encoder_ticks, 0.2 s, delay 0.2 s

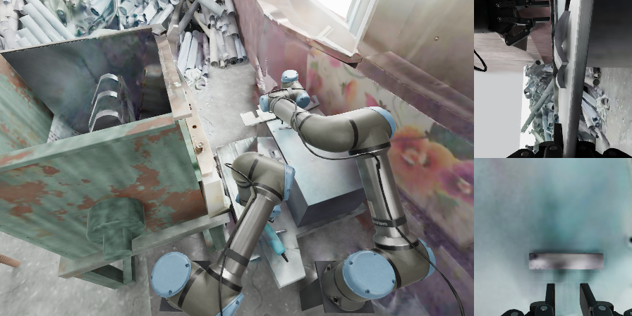R joints -72 -145 -56 -67 85 -164, 835 -179 32, 5 -6 -100, -2 100 -6, 26. L joints -119 -169 -94 86 125 90, 607 -34 -12, 100 8 4, 4 -3 -100, 7. Camera -127 66 920, 62 3 -79, 1 -100 -3
1224,404,1415,1289,3010,180,26,699,129,982,3024,3468,3067,7

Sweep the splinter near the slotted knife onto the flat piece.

1224,399,1402,1304,3012,185,27,699,129,982,3024,3468,3067,0
